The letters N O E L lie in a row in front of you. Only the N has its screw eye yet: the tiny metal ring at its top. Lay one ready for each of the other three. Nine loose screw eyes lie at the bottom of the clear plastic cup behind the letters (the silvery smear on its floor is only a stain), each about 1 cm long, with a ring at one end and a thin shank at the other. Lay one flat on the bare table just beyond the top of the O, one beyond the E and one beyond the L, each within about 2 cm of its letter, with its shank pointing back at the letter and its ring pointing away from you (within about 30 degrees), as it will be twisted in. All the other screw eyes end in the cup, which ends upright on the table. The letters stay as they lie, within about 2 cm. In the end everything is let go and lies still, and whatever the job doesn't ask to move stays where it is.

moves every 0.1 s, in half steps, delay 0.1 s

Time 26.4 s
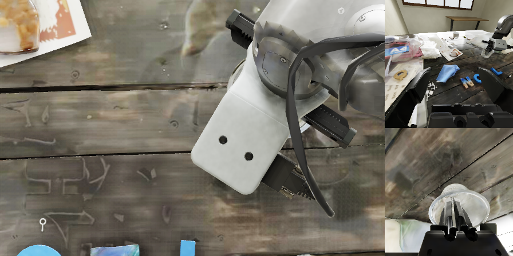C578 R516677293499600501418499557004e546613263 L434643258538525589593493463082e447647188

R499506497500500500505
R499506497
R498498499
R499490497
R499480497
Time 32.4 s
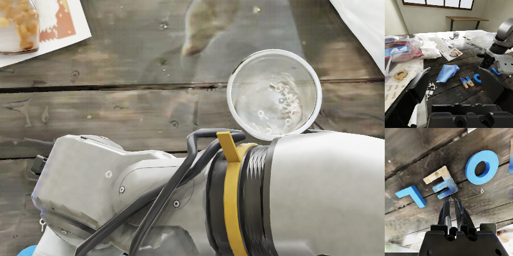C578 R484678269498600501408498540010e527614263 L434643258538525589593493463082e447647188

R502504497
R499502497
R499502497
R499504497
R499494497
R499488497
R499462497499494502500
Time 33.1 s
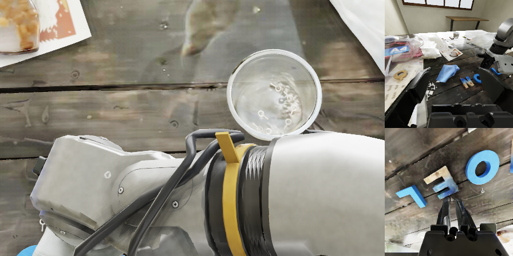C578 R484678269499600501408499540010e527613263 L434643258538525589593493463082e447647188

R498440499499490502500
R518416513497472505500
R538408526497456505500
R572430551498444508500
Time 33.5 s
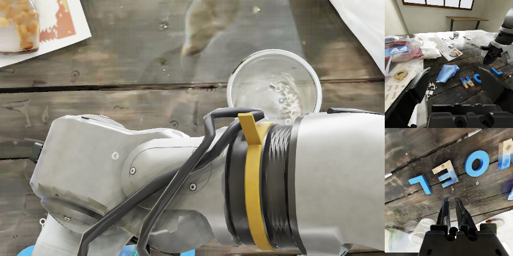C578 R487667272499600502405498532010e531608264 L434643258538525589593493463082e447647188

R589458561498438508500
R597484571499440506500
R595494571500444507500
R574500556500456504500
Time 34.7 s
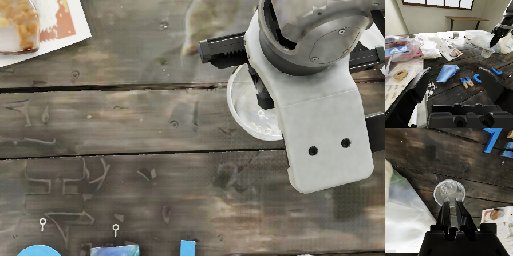C578 R514662292492600498403492478010e540607264 L434643258538525589593493463082e447647188

hold
hold
hold
R496516500
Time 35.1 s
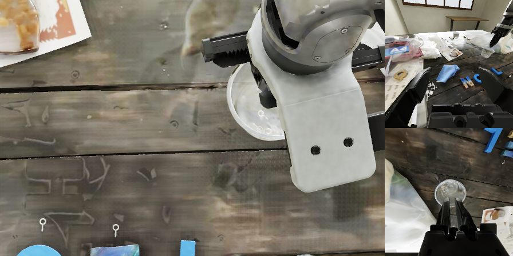C578 R514662292492600498403492478010e540607264 L434643258538525589593493463082e447647188

R494534499
R493552500
R496558502
R500548504
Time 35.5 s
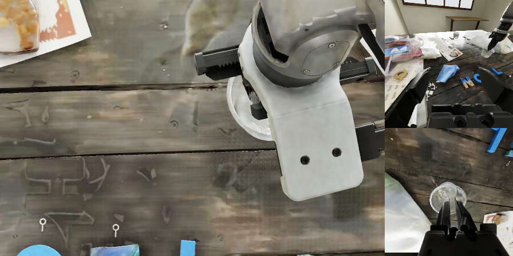C578 R513668291492600497403491477010e539610264 L434643258538525589593493463082e447647188

R501538505
R501526505
R502520504
R505514503
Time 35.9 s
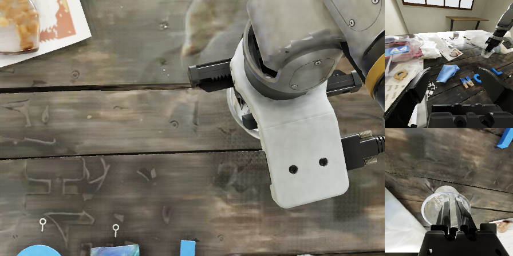C578 R512674291491600498403491477010e537613264 L434643258538525589593493463082e447647188

R506512501
R506508501
R506506501
R504504500
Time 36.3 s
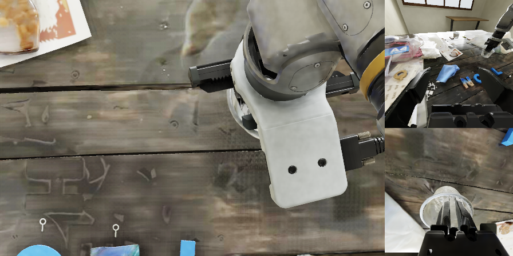C578 R512676291491600498403491478010e536614264 L434643258538525589593493463082e447647188

R505504499
R505502499
R503502499
hold
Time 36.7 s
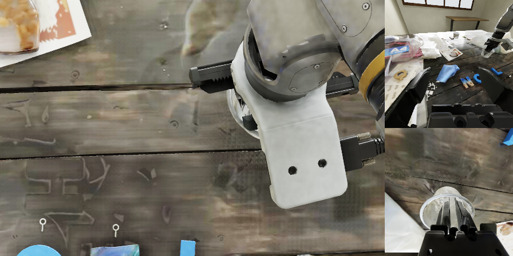C578 R512676291491600498403491478010e536614264 L434643258538525589593493463082e447647188

R504500500
hold
hold
R504502500
R503502502
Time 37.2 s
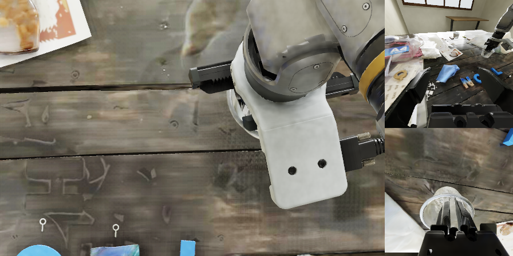C578 R512676291491600498403491478010e536614264 L434643258538525589593493463082e447647188

hold
R504502500
hold
hold
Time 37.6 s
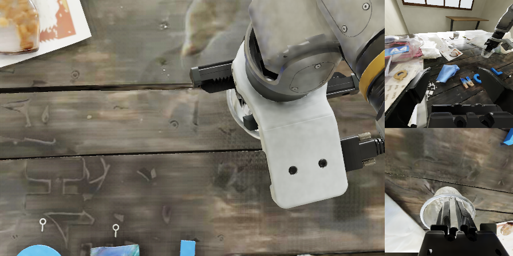C578 R512676291491600498403491478010e536614264 L434643258538525589593493463082e447647188

R504498500
R506498501
R503500502
R502502501
R503504502
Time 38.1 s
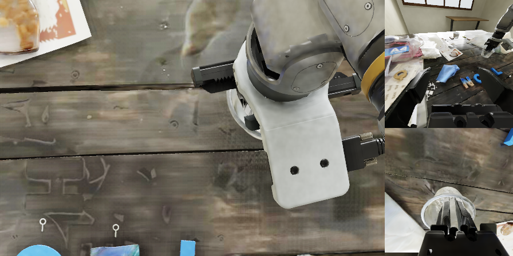C578 R513676291491600498403491478010e536614264 L434643258538525589593493463082e447647188

R502504501
R502506501
R502508501
R502508501
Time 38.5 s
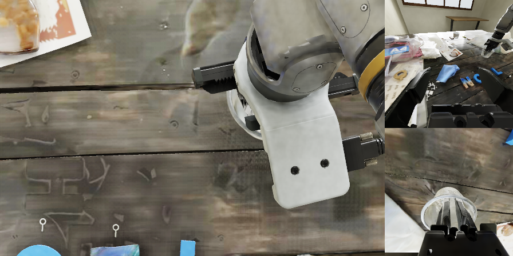C578 R512677291491600498403491478010e535614264 L434643258538525589593493463082e447647188

R504508500
R504506500501498498495
R503506499501498498495
R501504498500500500495
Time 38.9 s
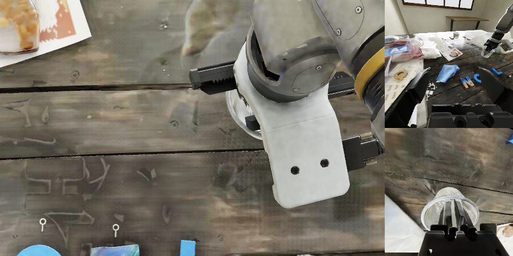C578 R513677292492600498403491478005e535614264 L434643258538525589593493463082e447647188

R501504498
R501504498
R501504498
R501504498498500499505
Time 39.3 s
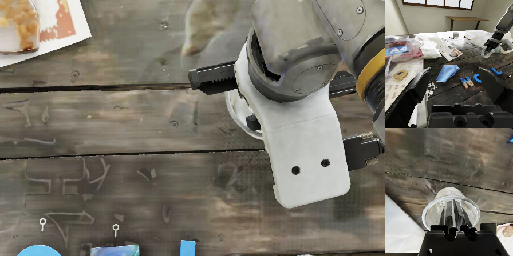C578 R513677292492600499403492477003e535614264 L434643258538525589593493463082e447647188

R501504498
R501498498
R501490498
R502478497
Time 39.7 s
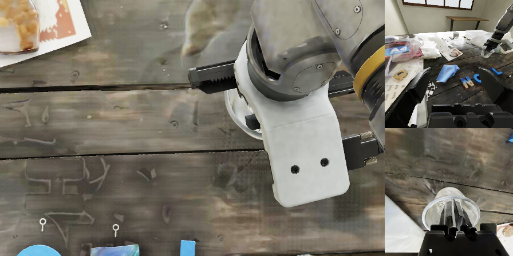C578 R513677292492600498403491478003e535614264 L434643258538525589593493463082e447647188

R503468499
R497474501
R493486500
R496496500
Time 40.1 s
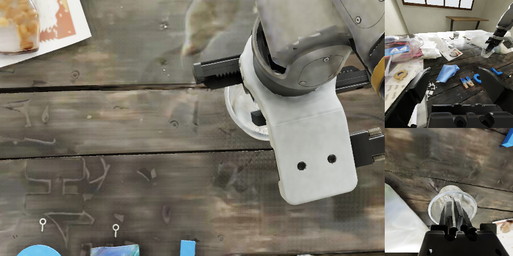C578 R514674291492600498403492478003e537613264 L434643258538525589593493463082e447647188

R497496501
R497496501
R498496503
R498496503
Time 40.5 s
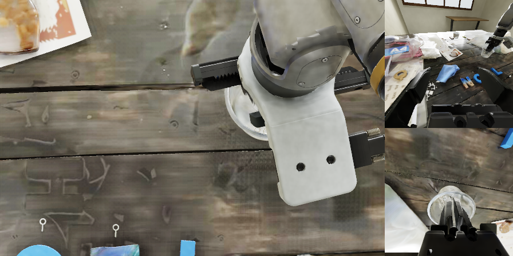C578 R513674291492600498403492478003e537613264 L434643258538525589593493463082e447647188

R499496502
hold
R497498501
R498498503
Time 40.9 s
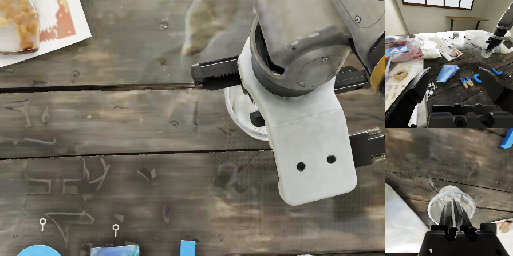C578 R513674291492600498403492478003e537613264 L434643258538525589593493463082e447647188

hold
hold
hold
hold
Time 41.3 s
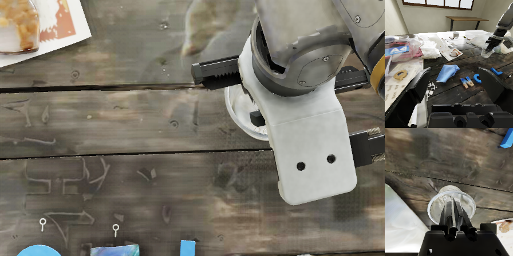C578 R513674291492600498403492478003e537613264 L434643258538525589593493463082e447647188

hold
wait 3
R500480500
R502460501500504500500
R494436494500524500500
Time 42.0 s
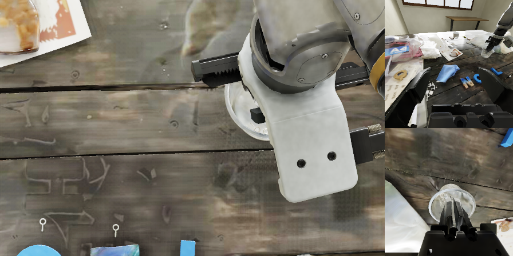C578 R514672292493600499403493478003e538612264 L434643258538525589593493463082e447647188

R488424486497542501500
R459450447496562500500
R437484415494572499500
R426514394493578496500
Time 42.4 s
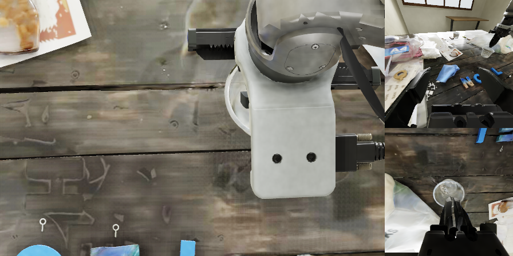C578 R511661289494600502400494503003e545607263 L434643258538525589593493463082e447647188

R429528394493580496500
R447546417496574495500
R465558439498566496500
R485556470499550497500
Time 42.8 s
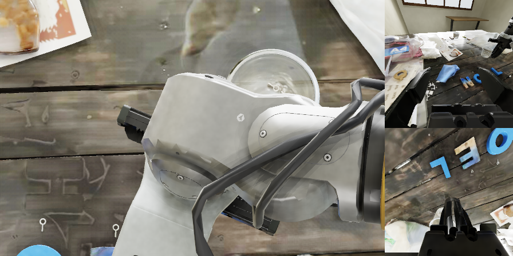C578 R499667273498600501410498544003e544609263 L434643258538525589593493463082e447647188

R495550485499536497500
R500538496498518499500
R498530499500508500500
R500520500
